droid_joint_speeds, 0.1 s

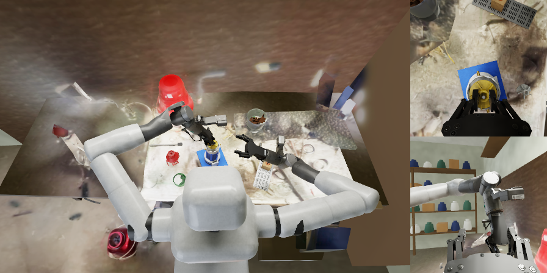R joints 84 77 -118 -111 99 -48 57, 329 -121 318, 17 89 42, 98 -18 0, 68. L joints -110 34 104 -98 -72 46 -40, 406 -21 215, 4 -51 -86, -100 -4 -2, 18. Camera -124 25 1135, 52 -1 -86, -3 -100 -1

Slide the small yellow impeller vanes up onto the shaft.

[0.00, 0.00, 0.00, 0.00, 0.00, 0.00, 0.00, 0.06, 0.04, 0.00, 0.02, -0.01, 0.01, -0.03, 0.04, 1.00]
